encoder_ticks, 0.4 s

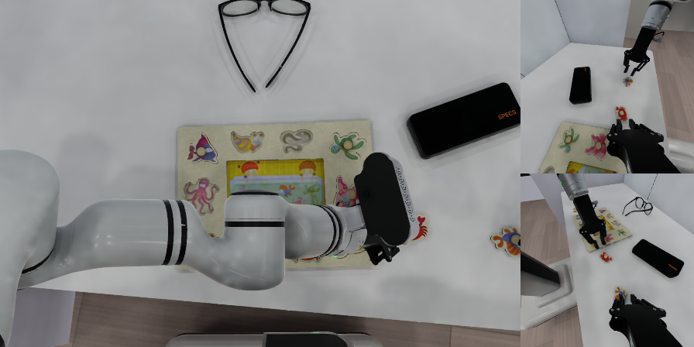R joints 1 72 -111 -72 -82 -58 91, 251 -346 46, 19 41 -89, 91 -42 0, 23. L joints -65 -117 157 70 131 32 -195, 257 -151 48, 11 -56 -82, -98 -21 1, 24. Camera 151 2 852, 23 4 -97, 1 -100 -4
2056,2867,786,1233,1117,1388,3085,23,1309,718,3840,2846,3543,2408,-174,24

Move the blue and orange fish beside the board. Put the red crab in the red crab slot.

2025,2860,824,1237,1097,1356,3064,25,1309,716,3840,2846,3543,2408,-172,24
